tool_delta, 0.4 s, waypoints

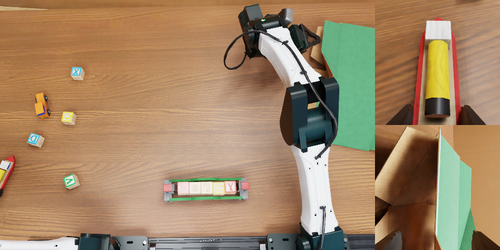R 327 754 496, 91 33 24, 36 -93 -5, 50. L -545 864 110, 25 58 78, 95 1 -31, 34. Camera 882, -1 94 33, 100 1 0

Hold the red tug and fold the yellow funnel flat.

R500502504495500503499 L500500500500500500466
